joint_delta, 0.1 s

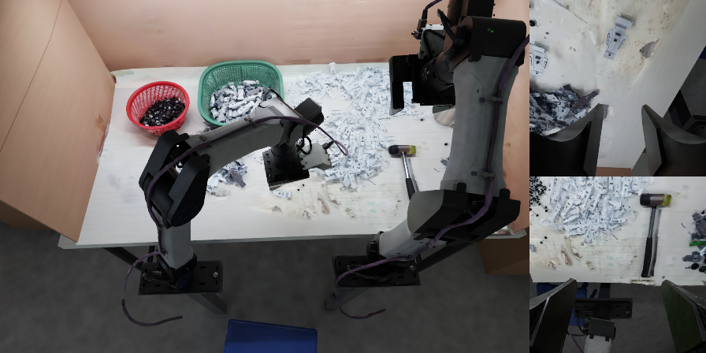R joints -12 86 109 -87 -5 -11, 275 -295 313, 46 -1 -89, 0 -100 1, 87. L joints -49 105 85 -66 4 34, 221 5 109, -1 -9 -100, -99 -12 2, 41. Camera -170 23 858, 47 0 -88, -3 -100 -2

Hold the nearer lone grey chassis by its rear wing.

L461562552494485551496
